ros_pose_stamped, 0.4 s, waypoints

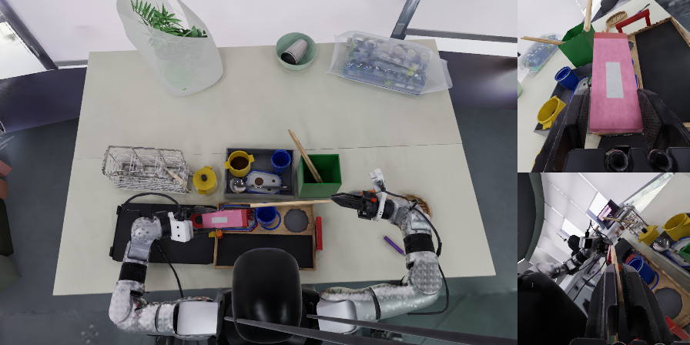R 260 -176 198, 24 97 0, 66 -16 -74, 4. L 237 126 126, 21 -94 -26, -88 -7 -47, 40. Camera -26 20 1103, 37 -1 -93, -3 -100 0
right_pose: {position: {x: 0.2604, y: -0.1760, z: 0.1981}, orientation: {x: -0.686, y: -0.177, z: -0.332, w: 0.623}}
right_gripper: {position: 0.0044}
left_pose: {position: {x: 0.2373, y: 0.1255, z: 0.1258}, orientation: {x: 0.477, y: -0.636, z: 0.554, w: 0.248}}
left_gripper: {position: 0.0397}

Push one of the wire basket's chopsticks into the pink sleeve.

right_pose: {position: {x: 0.2611, y: -0.1773, z: 0.1903}, orientation: {x: -0.682, y: -0.157, z: -0.335, w: 0.630}}
right_gripper: {position: 0.0000}
left_pose: {position: {x: 0.2469, y: 0.1300, z: 0.1272}, orientation: {x: 0.477, y: -0.635, z: 0.556, w: 0.247}}
left_gripper: {position: 0.0000}
